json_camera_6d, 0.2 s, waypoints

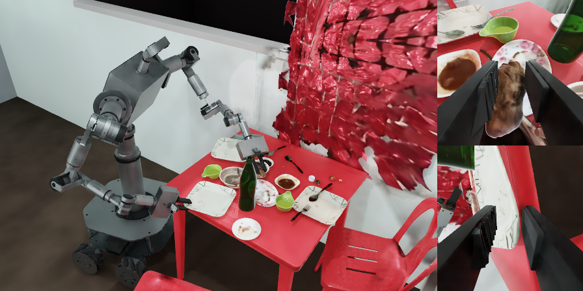R -148 273 1779, 79 18 59, -42 85 30, 27. L 208 121 1892, 33 90 -30, -92 23 -32, 28. Camera 1259, 0 -83 -56
{"right": {"position": [-0.148, 0.273, 1.779], "rotation": [0.449, 0.488, -0.749, -0.421, 0.855, 0.305], "gripper": 0.027}, "left": {"position": [0.208, 0.121, 1.892], "rotation": [0.219, -0.381, -0.898, -0.919, 0.229, -0.321], "gripper": 0.028}}

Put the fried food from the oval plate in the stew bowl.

{"right": {"position": [-0.147, 0.273, 1.779], "rotation": [0.449, 0.487, -0.749, -0.420, 0.855, 0.304], "gripper": 0.026}, "left": {"position": [0.198, 0.086, 1.936], "rotation": [0.207, -0.373, -0.904, -0.927, 0.221, -0.304], "gripper": 0.026}}
